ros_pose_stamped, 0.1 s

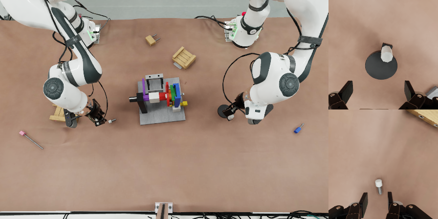R 558 -298 94, -3 9 -100, -93 -35 0, 38. L 516 339 118, -16 -16 -97, 65 -76 2, 89. Camera 827 30 932, -34 -2 -94, 0 100 -2
right_pose: {position: {x: 0.5577, y: -0.2981, z: 0.0938}, orientation: {x: -0.822, y: 0.567, z: 0.038, w: 0.026}}
right_gripper: {position: 0.0379}
left_pose: {position: {x: 0.5159, y: 0.3395, z: 0.1181}, orientation: {x: 0.931, y: 0.345, z: -0.106, w: 0.049}}
left_gripper: {position: 0.0888}

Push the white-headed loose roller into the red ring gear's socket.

right_pose: {position: {x: 0.5598, y: -0.3004, z: 0.0806}, orientation: {x: -0.827, y: 0.561, z: 0.027, w: 0.017}}
right_gripper: {position: 0.0381}
left_pose: {position: {x: 0.5235, y: 0.3417, z: 0.1072}, orientation: {x: 0.934, y: 0.346, z: -0.083, w: 0.034}}
left_gripper: {position: 0.0882}
